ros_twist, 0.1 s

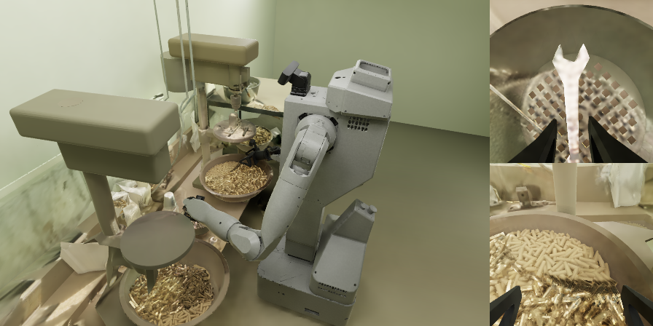R 443 -243 220, 93 0 -37, -1 -100 -2, 89. L 550 168 48, 17 -43 -89, -98 -15 -11, 28. Camera -145 1185 1240, 31 -76 -56, -93 -38 0

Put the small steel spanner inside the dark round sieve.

right_twist: {linear: {x: 0.000, y: 0.000, z: 0.000}, angular: {x: 0.00, y: 0.00, z: 0.00}}
right_gripper: {position: 0.089}
left_twist: {linear: {x: -0.001, y: 0.006, z: 0.000}, angular: {x: 0.00, y: 0.00, z: 0.00}}
left_gripper: {position: 0.000}
